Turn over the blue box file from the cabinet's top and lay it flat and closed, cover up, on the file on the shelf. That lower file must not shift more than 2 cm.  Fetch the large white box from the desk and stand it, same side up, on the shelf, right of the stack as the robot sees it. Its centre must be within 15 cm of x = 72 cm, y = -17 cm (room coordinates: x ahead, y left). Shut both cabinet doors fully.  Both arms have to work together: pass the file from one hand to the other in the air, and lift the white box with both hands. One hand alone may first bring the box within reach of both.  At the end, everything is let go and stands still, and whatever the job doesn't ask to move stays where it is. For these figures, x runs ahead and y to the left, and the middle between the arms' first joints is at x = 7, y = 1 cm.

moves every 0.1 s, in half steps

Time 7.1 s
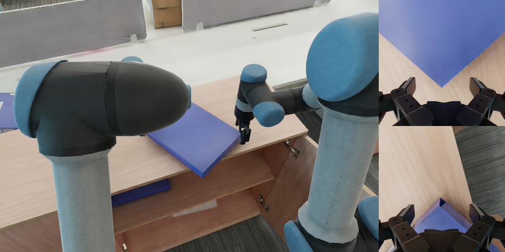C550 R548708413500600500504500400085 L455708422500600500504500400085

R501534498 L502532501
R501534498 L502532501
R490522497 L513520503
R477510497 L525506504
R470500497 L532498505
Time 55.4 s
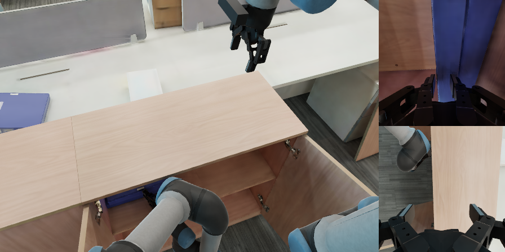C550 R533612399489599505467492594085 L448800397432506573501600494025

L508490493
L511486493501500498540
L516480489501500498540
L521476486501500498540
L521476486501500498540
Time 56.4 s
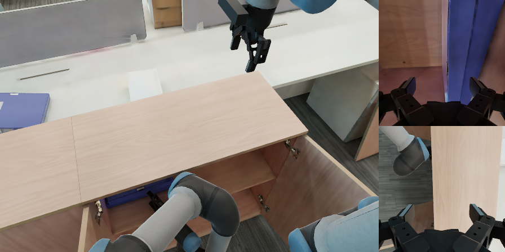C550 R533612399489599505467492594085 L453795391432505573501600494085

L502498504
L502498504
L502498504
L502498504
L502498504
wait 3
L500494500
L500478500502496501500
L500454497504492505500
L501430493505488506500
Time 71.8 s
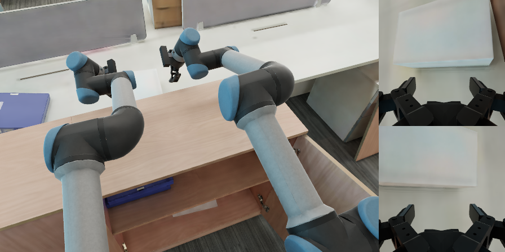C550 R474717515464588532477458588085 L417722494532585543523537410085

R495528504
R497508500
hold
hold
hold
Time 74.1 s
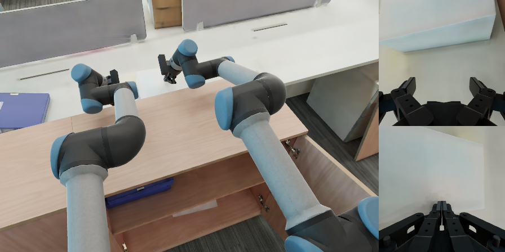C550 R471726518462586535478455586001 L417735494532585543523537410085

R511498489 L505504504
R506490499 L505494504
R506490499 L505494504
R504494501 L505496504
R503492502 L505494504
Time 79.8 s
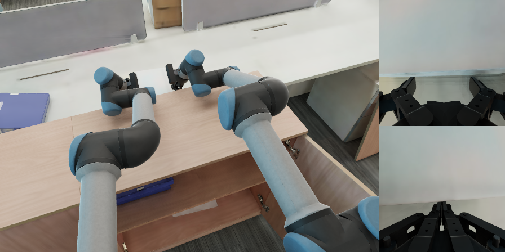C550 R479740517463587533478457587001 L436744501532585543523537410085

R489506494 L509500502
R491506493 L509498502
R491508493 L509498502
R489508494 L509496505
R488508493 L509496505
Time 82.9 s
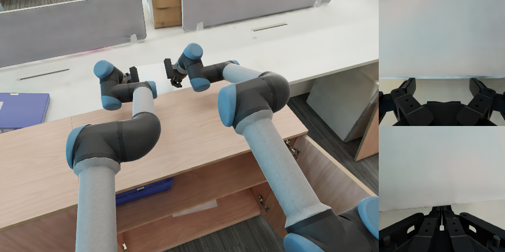C550 R478732517463587533478457588001 L437736501531585543523537410085

R485468493 L514464505
R486468492 L514464505
R485466491 L514462505
R486460492 L514454505
R485460493 L514454505
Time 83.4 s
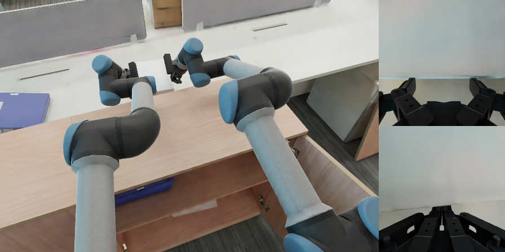C550 R478726517463587533478457588001 L437730501531585543523537410085

R486458492 L514454505
R486458492 L514454505
R485458491 L514454505
R486460492 L514454505
R486470492 L514462505
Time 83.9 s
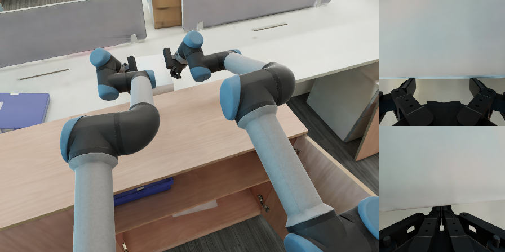C550 R478718517464587533478457588001 L437722501531585543523537410085

R485468491 L514464505
R485466491 L515462504
R486458492 L515454504
R486460492 L514452505
R486460492 L514454505
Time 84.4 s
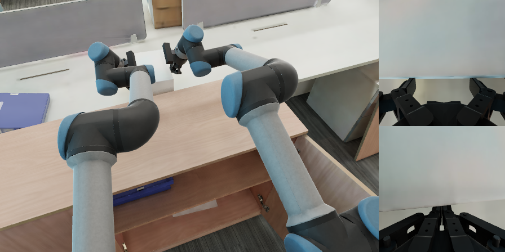C550 R478711517464587533478457588001 L437715501531585543523537410085

R486460492 L514454505
R486460492 L514452505
R486458492 L514452505
R486468492 L514462505
R489472484 L516466495502500501500
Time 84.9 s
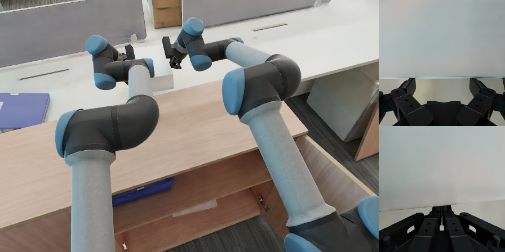C550 R478705517464587533478457588001 L437709501531585543523537410085

R494476475 L521470486
R496470469 L525464481
R496470469500496500499 L523464483
R496470472 L525464484
R498472470 L525464484
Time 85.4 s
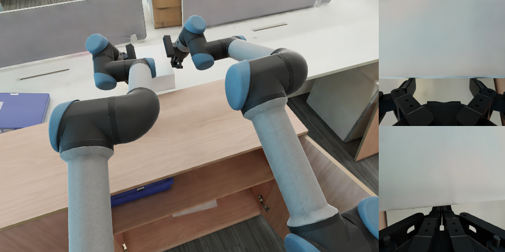C550 R480700512464587533477458588001 L439704496530585543524536410085

R498472470 L526464482
R498470470 L526464482501500498500
R494476478 L524470488
R497484475 L525478487
R499492472 L528484484
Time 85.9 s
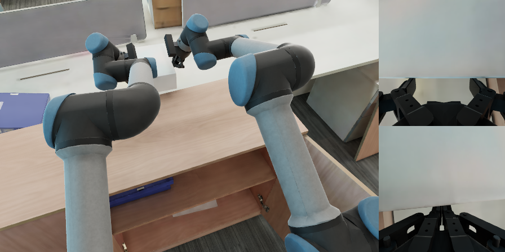C550 R482697507464587533477458588001 L441701491530585542525536410085

R501494466 L530484478
R501492466499496502499 L530484478
R501492466 L531484476503500500500
R503492464 L531486476
R501492466 L530486475
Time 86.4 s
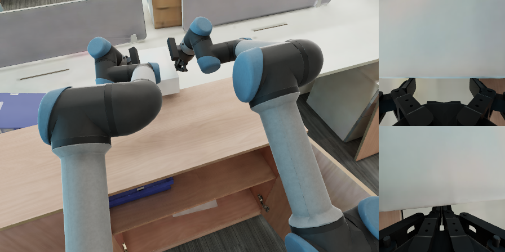C550 R485697501464588532476458588001 L445701484530585543526536410085

R501492463 L528486476
R496492472 L525484484
R498492473500496503499 L527486485
R499494472 L526486482503500500500
R503494464 L531486476
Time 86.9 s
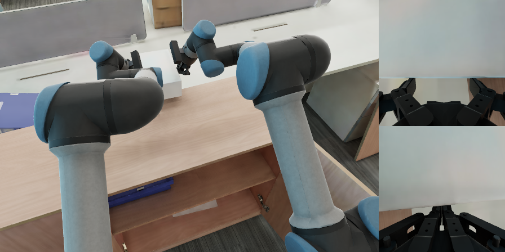C550 R487697496463588531476458588001 L447701479530585543526536410085

R503492464 L530486475
R503492464 L530484475
R500494464502496501499 L528484476
R501494466 L528486476501500498500
R501494466 L528488476
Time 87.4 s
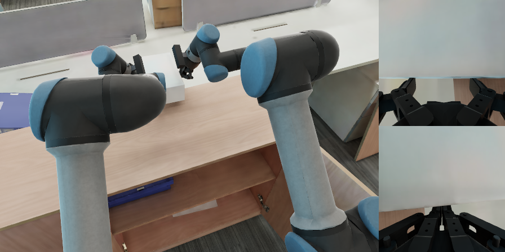C550 R490697489463587532475458587001 L450701471529585543527536411085

R499492472 L525486484
R499494472499496502499 L525486484
R500494470 L525486481
R503494464 L527486475
R503494464 L527486475503500500500
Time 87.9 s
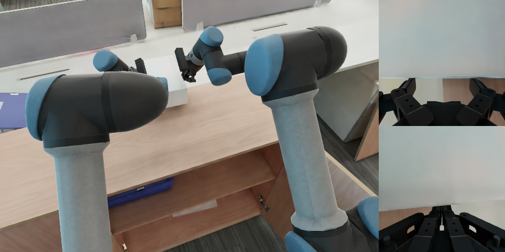C550 R493697483463588531474458587001 L453701466529585543527536411085

R503494464 L528486476
R503494464 L527486475
R503494464499496502499 L527486475
R503496464 L527486475
R501496473 L525486484
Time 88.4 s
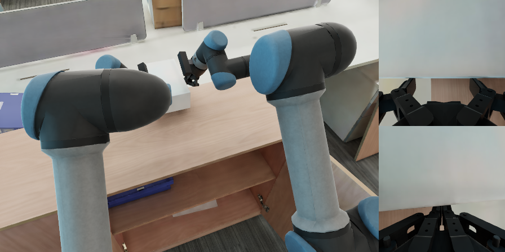C550 R495697477463588530473459587001 L456701460529585543528536411085

R501494473 L523486483503500500500
R500494470 L525488481
R503494464 L527488475
R503496464500496503499 L527488475
R503496464 L527486475
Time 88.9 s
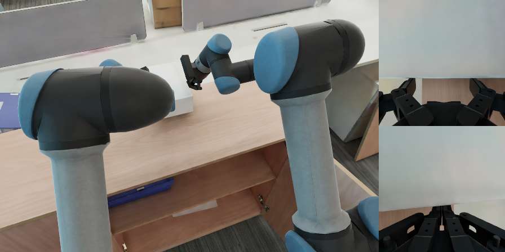C550 R498697471463588530473459587001 L459701453528585544529536411085

R503496464 L527488475501500498500
R504494465 L527488475
R504494465 L527488475
R501496473 L521486483
R499496472499496502499 L521488483
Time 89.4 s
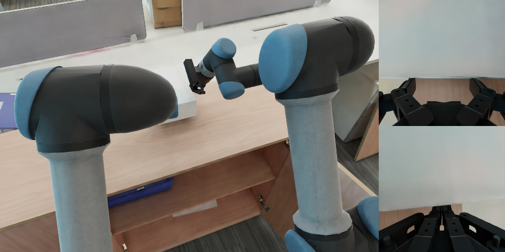C550 R501697465462588530473459587001 L462701447528585543530535411085

R500496470 L523488480
R504494465 L525488474502500501500
R504496465 L525488474
R504496465 L525488474
R504496465502496501499 L525488474
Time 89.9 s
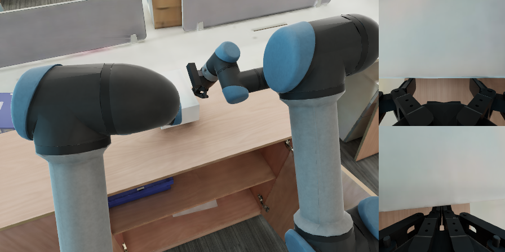C550 R504697460462588529472459587001 L464701441527586543530535411085

R504494465 L525488474
R504494465 L525490474503500500500
R501494473 L521490483
R501496473 L521490483
R502496471 L523490480
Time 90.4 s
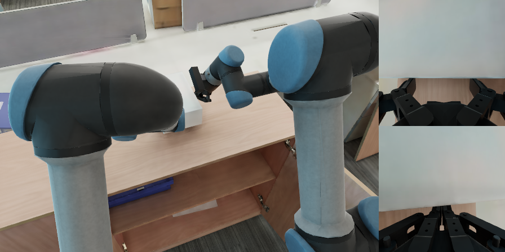C550 R506697454462588530471458586001 L467700435527586544531535412085

R507496465499496502499 L525490474
R506496466 L524488476501500498500
R505496468 L523490477
R503496470 L522490479
R502496471 L520490480
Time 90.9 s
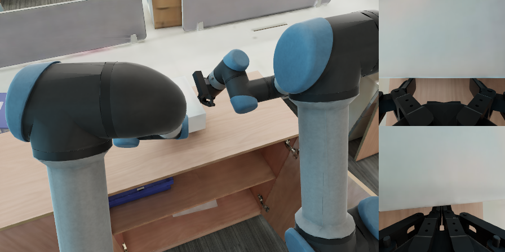C550 R509697448462588529470459586001 L470700429527586543531535412085

R500496474 L519488485
R500496477 L518490486
R499496479 L517490488
R499496479 L517490488
R498496480499496502499 L516490489
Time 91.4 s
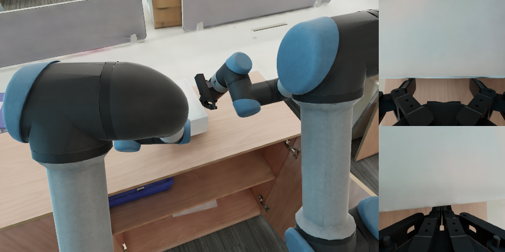C550 R511697445462588529470459586001 L472700425527586544531535412085

R498496483 L516490492503500500500
R498496483 L516490492
R497496485 L515490494
R497496485 L515490494
R495498486 L514490495
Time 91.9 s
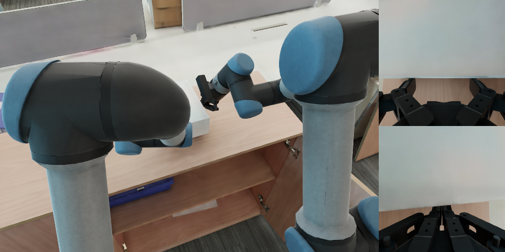C550 R512697442462588528469459586001 L473700423526586544532535412085

R495498486 L514490495
R495496486 L512492497
R495496486 L512492497
R494496488 L511492499
R494496488 L511490499
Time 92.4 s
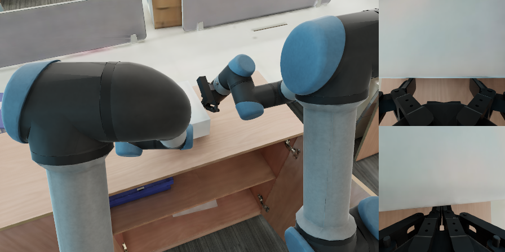C550 R512697441462588528469459586001 L473700421526586544532535412085

R494496488 L511490499
R494496488 L512490497
R494498488 L512490497
R494498488 L512490497
R496496489 L511490499
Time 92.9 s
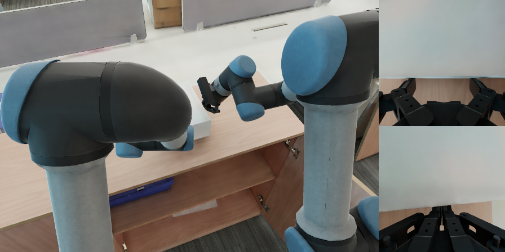C550 R513697440462588528469459586001 L474700420526586544532535412085

R496496489 L511490499
R496496489 L511492499
R493498489 L511492499
R493496492 L512492501
R493496492 L510490503
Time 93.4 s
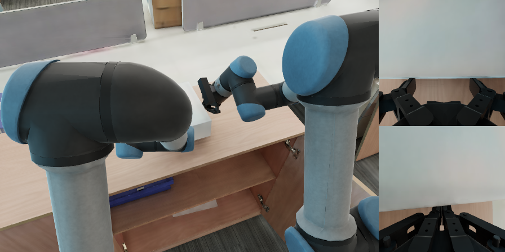C550 R513697439462588528469459586001 L474700419526586544532535412085

R493496492 L509492502
R493498492 L509492502
R492498494 L509492502
R492498494 L509492502
R492498494 L509492502
R492498494 L509492502
R493498492 L509492502
R493498492 L509492502
R492498494 L510492503
R492498494 L510492503
R492498494 L509492502
R496496482 L513490493500500497500
R502494471497498500499 L518488481
R505494464494498501499 L522486472497500498500
R505494464493498499499 L522484472497502498500
R507494465493498499499 L521486473495502496500
